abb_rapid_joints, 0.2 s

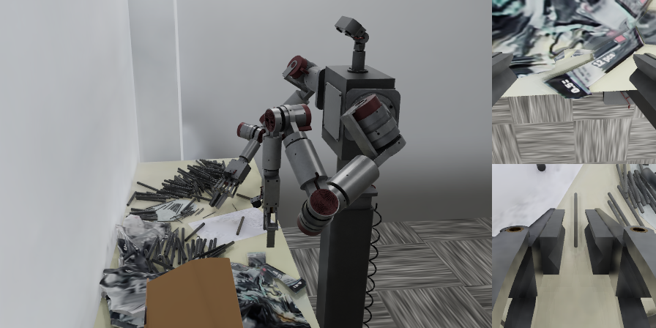R joints 123 -68 -122 -94 34 55 7, 444 -86 37, 57 56 -61, 71 -71 1, 16. L joints 35 48 -65 -114 -80 129 -68, 319 451 166, 1 -4 -100, -4 -100 3, 82. Camera 516 1714 856, -10 -93 -34, -99 11 0
T_ROB_R: MoveAbsJ [123.3,-67.7,-122.4,-93.9,33.8,54.7,6.7], vmax, fine, tool0;
T_ROB_R: g_MoveTo 16.1;
T_ROB_L: MoveAbsJ [34.7,48.2,-65.2,-114.4,-80.5,129.0,-67.9], vmax, fine, tool0;
T_ROB_L: g_MoveTo 81.9;

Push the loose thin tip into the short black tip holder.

T_ROB_R: MoveAbsJ [123.4,-67.9,-122.7,-93.5,33.6,54.6,6.5], vmax, fine, tool0;
T_ROB_R: g_MoveTo 15.1;
